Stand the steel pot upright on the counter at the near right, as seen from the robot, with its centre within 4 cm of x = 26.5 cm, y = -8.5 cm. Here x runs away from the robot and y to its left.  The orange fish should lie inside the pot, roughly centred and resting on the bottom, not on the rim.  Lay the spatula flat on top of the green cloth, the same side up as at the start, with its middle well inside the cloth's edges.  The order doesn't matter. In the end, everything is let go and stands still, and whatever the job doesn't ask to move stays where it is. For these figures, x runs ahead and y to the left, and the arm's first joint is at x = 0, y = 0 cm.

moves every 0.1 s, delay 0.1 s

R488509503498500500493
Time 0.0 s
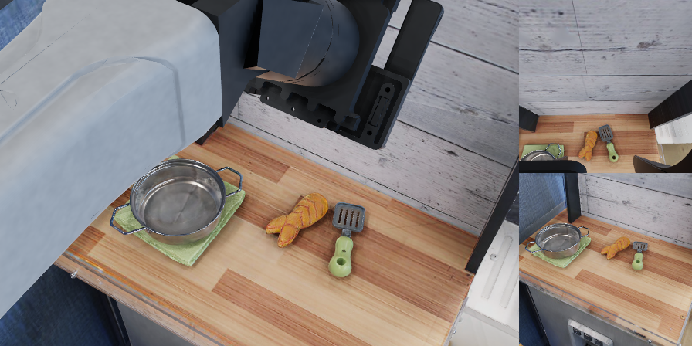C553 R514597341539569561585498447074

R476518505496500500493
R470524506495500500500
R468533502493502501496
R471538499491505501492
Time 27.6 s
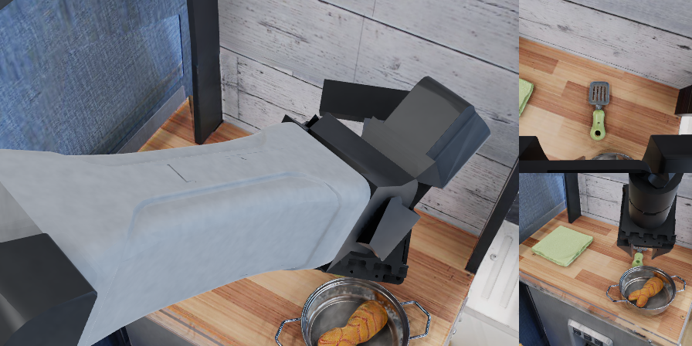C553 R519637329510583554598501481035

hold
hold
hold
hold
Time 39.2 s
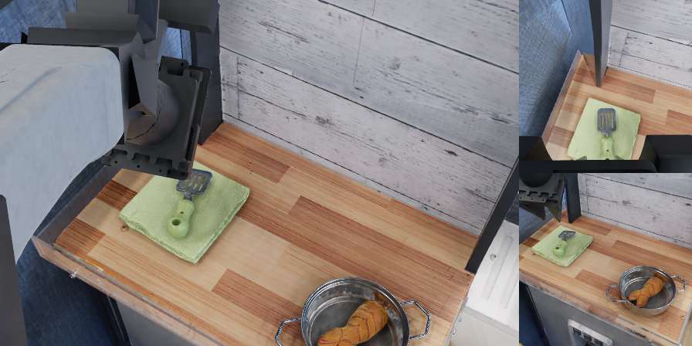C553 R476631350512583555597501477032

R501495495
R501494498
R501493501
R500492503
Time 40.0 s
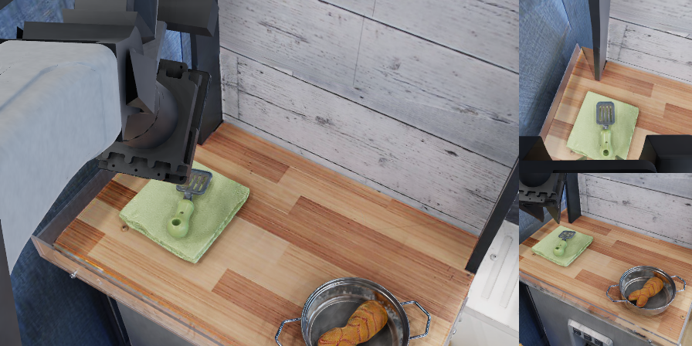C553 R476630349512584553597501477032

hold
hold
hold
hold
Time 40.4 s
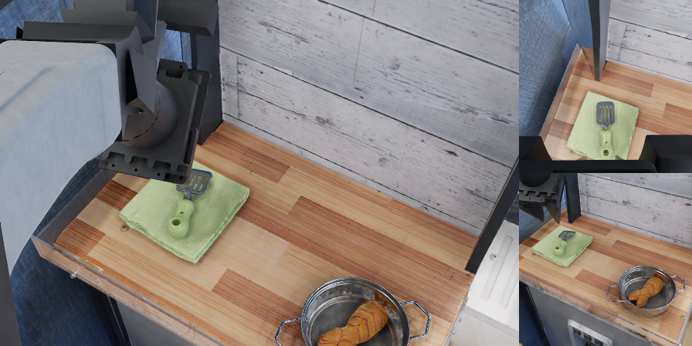C553 R476630349512584553597501477032

hold
hold
hold
hold
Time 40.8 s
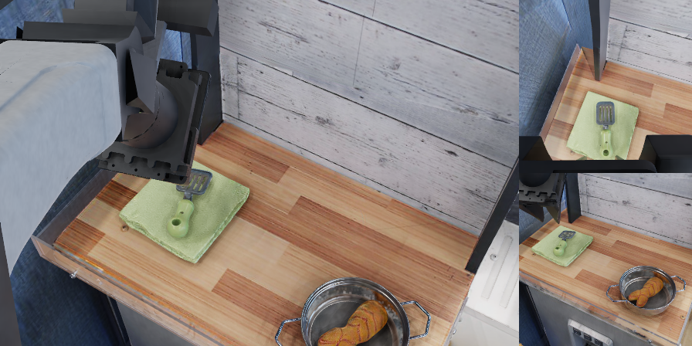C553 R476630349512584553597501477032

hold
hold
hold
hold
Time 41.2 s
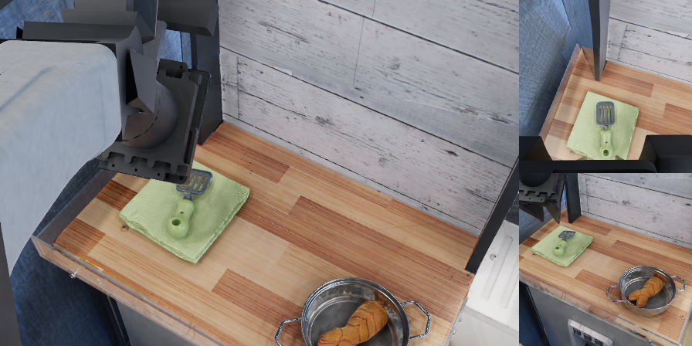C553 R476630349512584553597501477032

done
